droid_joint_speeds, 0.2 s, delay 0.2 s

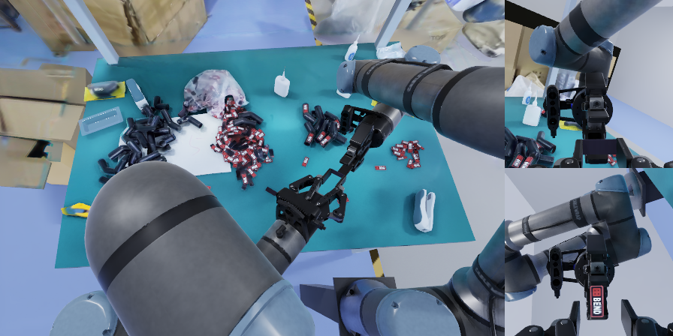R joints -86 -123 -98 -147 135 -79, 322 -220 200, -75 66 10, -27 -15 -95, 41. L joints -140 -125 -138 77 98 -18, 292 -193 205, 74 -66 -10, -61 -73 29, 33. Camera 82 -2 761, 39 0 -92, -1 -100 0

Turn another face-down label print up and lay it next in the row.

[0.06, 0.06, -0.10, 0.02, 0.06, -0.02, 0.54, 0.00, 0.00, 0.00, 0.00, 0.00, 0.00, 1.00]
